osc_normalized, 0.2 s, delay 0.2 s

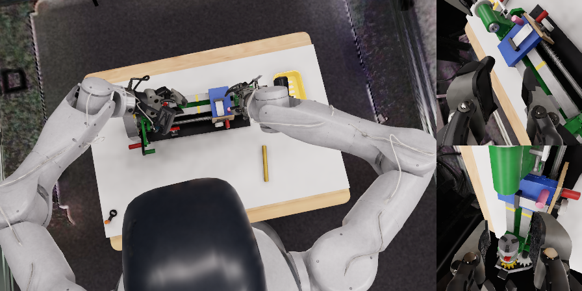R 452 -170 175, 40 22 -89, -91 1 -41, 41. L 453 -7 213, -9 -84 -53, -63 46 -62, 24. Camera 155 -49 1361, 14 -3 -99, -20 -98 0

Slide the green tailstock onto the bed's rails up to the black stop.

[-0.030, -0.068, -0.011, 0.091, -0.202, 0.069, 0.34, 0.000, 0.000, 0.000, 0.000, 0.000, 0.000, 0.59]
